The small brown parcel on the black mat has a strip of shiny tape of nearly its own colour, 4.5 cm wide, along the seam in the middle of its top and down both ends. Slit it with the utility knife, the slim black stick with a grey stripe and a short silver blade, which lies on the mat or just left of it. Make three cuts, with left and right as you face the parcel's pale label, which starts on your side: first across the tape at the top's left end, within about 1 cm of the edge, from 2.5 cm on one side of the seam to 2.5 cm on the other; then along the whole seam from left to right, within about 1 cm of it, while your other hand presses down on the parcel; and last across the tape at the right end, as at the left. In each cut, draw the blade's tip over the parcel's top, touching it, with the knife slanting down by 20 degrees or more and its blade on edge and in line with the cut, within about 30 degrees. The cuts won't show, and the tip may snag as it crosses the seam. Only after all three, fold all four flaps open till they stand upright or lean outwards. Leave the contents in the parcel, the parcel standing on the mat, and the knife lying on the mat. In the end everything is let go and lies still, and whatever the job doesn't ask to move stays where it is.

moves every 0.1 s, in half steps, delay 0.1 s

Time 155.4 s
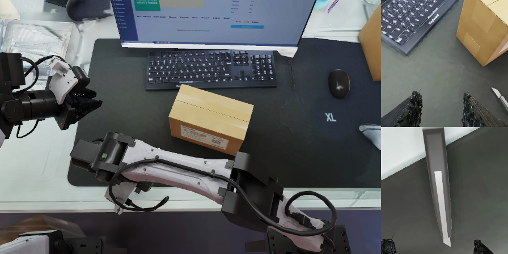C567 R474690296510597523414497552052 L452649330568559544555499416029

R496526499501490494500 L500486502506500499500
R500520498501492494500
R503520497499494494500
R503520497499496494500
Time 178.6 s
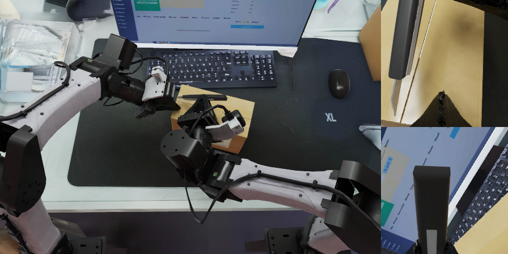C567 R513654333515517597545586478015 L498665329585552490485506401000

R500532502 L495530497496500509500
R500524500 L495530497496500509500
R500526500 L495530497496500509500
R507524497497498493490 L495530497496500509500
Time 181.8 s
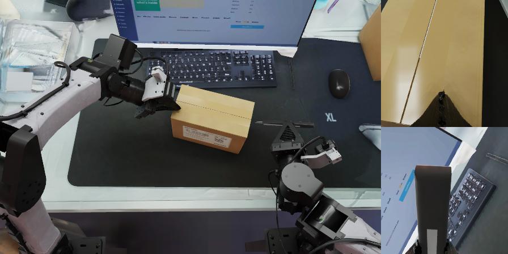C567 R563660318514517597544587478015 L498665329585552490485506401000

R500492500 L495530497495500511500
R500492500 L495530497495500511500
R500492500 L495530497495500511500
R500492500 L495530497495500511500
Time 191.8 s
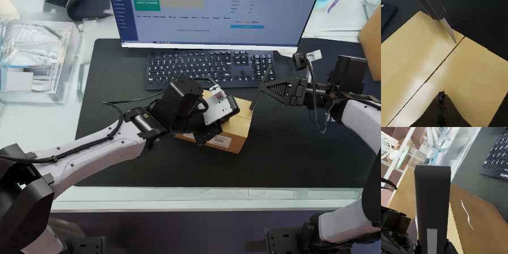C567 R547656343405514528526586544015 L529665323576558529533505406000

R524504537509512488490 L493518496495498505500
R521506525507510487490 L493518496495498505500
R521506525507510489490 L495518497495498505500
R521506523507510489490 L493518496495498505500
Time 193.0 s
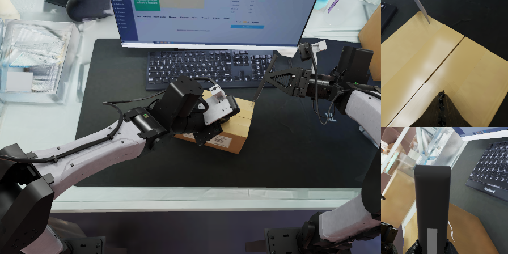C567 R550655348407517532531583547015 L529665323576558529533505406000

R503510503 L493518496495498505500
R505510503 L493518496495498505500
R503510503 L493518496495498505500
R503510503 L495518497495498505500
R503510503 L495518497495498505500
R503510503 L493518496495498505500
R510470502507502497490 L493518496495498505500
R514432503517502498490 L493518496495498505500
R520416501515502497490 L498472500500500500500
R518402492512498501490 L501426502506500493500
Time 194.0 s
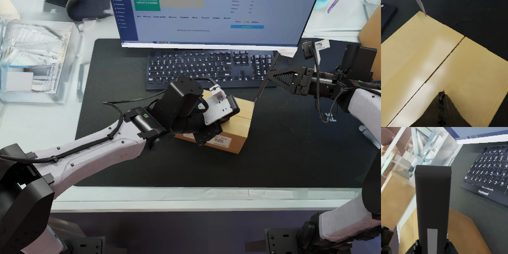C567 R553654350409520536537580547015 L529665323576558529533505406000

R520408478501494506490 L490408506506504491500
R522420468493492511490 L481392510507508487500
R533442454478498507490 L450394519511518480500
R541462448462504503490 L421392529517528471500
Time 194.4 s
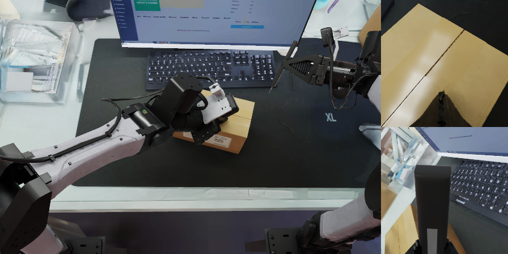C567 R562648353414528543548574547015 L527666323575561525531502405000

R544478434446514493490 L394402539519538463500
R543480422437522487490 L387414533519550455500
R535498414429528479490 L395408529524558450500
R527510412426532472490 L404404525529564445500
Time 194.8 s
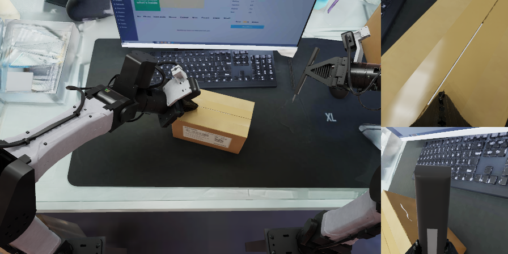C567 R576652348426552543565572524015 L506665332582555517522497402000

R512526413424532464490 L424426517529558445500
R501536416426534458490 L437436514530550443500
R495554427427534452490 L459458499529538445500
R487570435428532450490 L476472498528530449500
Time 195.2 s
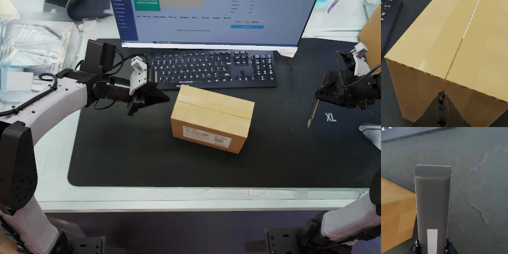C567 R584664338452584525585552491015 L490667337592538500503495400000

R486586445434532449490 L501472494528522459500
R488602454438532448490 L518474494526516467500
R488610464450530459490 L531458497528510476500
R485608476464528469490 L538446503529508480500
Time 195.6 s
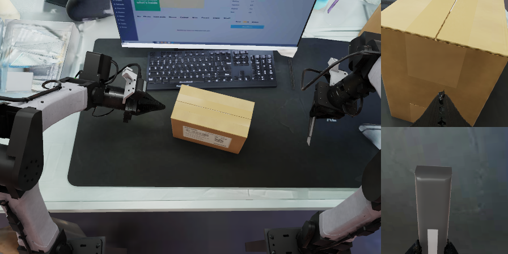C567 R585680331484599497596515477015 L488674335596526494495495400000

R485592476477526482490 L534448504520506484500
R481580475483524494490 L522456503513506487500
R473548483491522502490 L509456506511504488500
R467520492496520507490 L506454508511504488500
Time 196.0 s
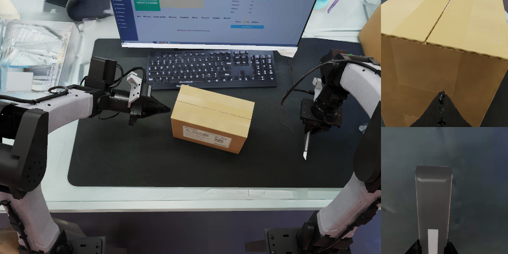C567 R588696326499598482596496473015 L491675334597524494494498400000

R462498497502520511490 L506450508513504489500
R460494495501518513490 L506450508513504489500
R457494492499518512490 L506450508513504489500
R457492490499518514490 L506450508513504489500
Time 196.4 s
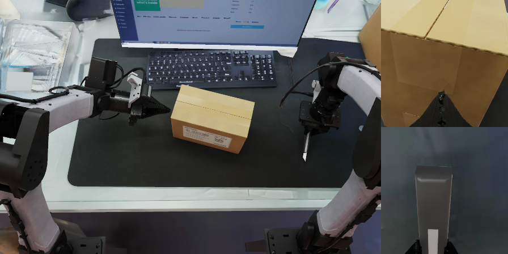C567 R589698327501598482596494472015 L491675334597524494494497400000

R459492490499516514490 L506450508513504489500
R467492492499516512490 L506454508512502491500
R475490494500514510490 L504460507512502493500
R481488495500510508490 L503464507512500495500
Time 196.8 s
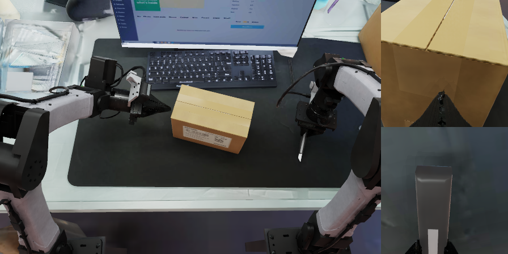C567 R586699326498598481595496468015 L491673334597521493493499400000

R489488495501504506490 L503472505509500498500
R493490494 L501480504506500499500
R499492496 L501492502
R500496498
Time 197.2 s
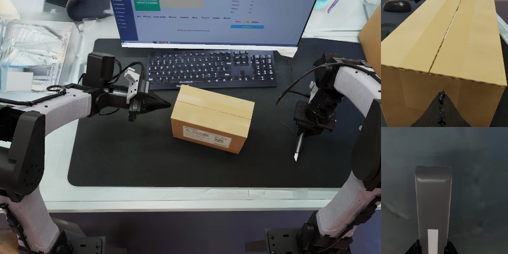C567 R584698326494598482594499465015 L491669334598520494493503400000

hold
hold
hold
L500504500
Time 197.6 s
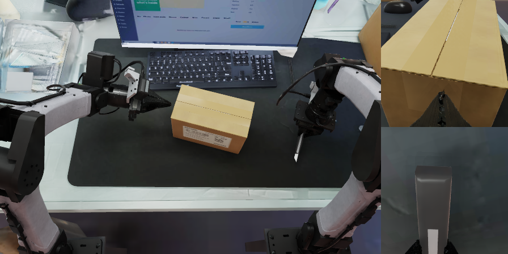C567 R584697325494598481593499465015 L491669335598519494493504400000

L500506498
L500506498
L500506498
L500504500
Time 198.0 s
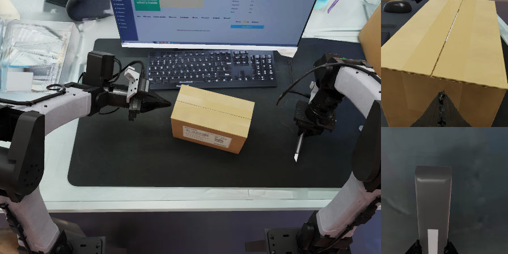C567 R584697325494598481593499465015 L491669335598520494493503400000

L500504500
R501506502 L500504500
R501512502
R500518502
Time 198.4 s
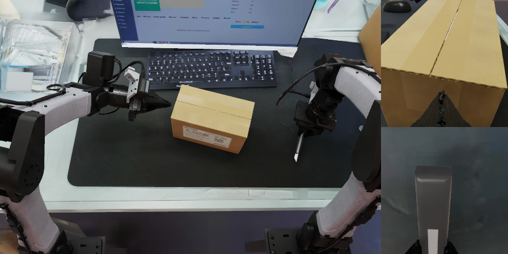C567 R584697325494598481594499465015 L491669334598520493493503400000

R500522502
R501526502 L500504502
R501526506
R500524508
R500520508
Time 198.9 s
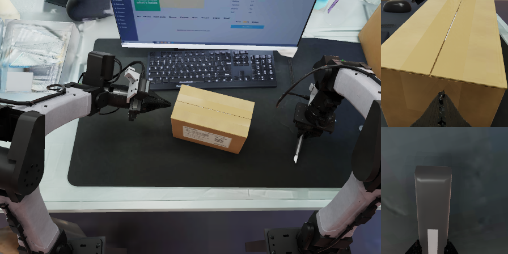C567 R584699325494598481594499465015 L491669334598520493493503400000

R500520508
R501518506
R501518506
R501518504
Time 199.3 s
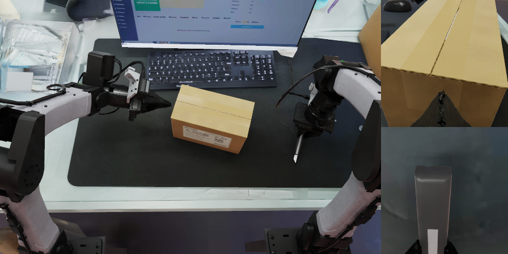C567 R584699325494598482594499465015 L491669335598520494493503400000

R500516502
R500512500
R500504500
hold
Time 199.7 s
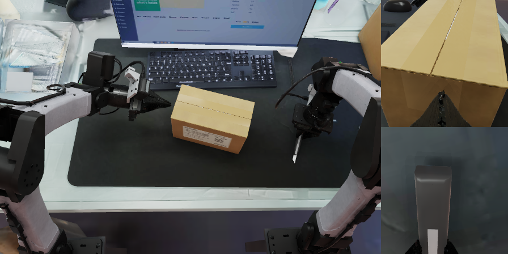C567 R584701326494598482594499465015 L491669335598520494493503400000

hold
R500498500500500500515
R500498500500502500515
R500498500500500500514
hold
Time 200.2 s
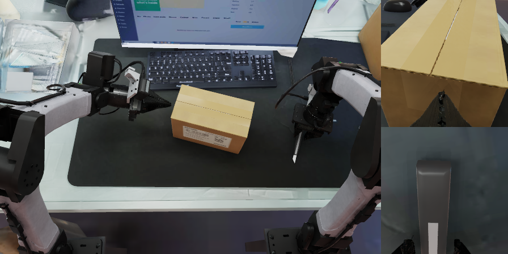C567 R584701326494598482594499465028 L491669335598520494493503400000

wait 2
R500482500
R500466498
R498440500502496500500
R499414504505492503500
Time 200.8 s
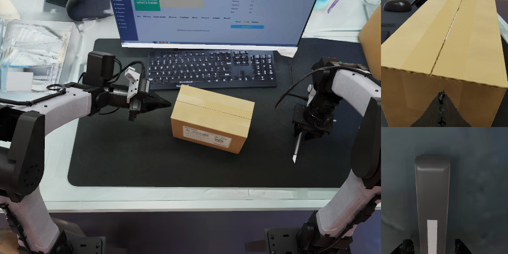C567 R584701325494598480594499465029 L491669335598520494493503400000

R494376509515476506500
R490348506522462509500
R477330503527446515500
R461324499528434519500
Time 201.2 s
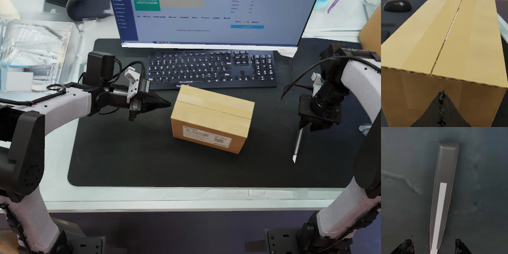C567 R583686328494599487597503476029 L491669335598520494493503400000

R436334499530424519500
R417344497532420522500
R390366497534418522500
R374382501538418521500
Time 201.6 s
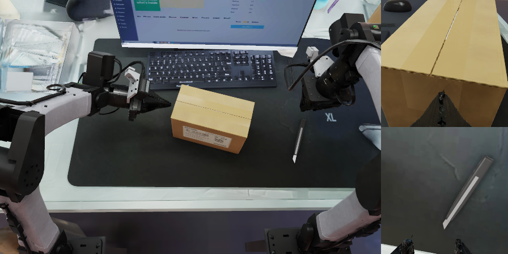C567 R574663331488599500598512513029 L491669335598520494493503400000

R357410505536418521500
R349430514536420523500
R345454521538422523500
R345476531540424524500
